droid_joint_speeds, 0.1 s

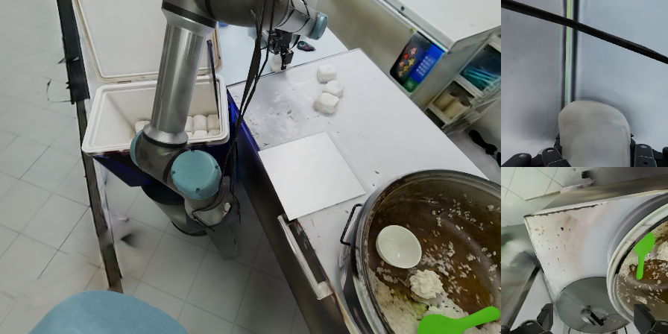R joints 46 -126 109 -96 -71 -41, 378 -370 684, 48 -2 -88, 1 100 -2, 88. L joints 133 -52 85 -123 -90 31, 415 869 279, 0 -1 -100, -21 98 -1, 59. Camera 62 2 1009, 12 47 -88, 97 -24 0

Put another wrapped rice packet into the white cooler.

[0.00, 0.00, 0.00, 0.00, 0.00, 0.00, 0.00, 0.00, -0.06, -0.02, 0.07, 0.00, 0.00, 0.78]
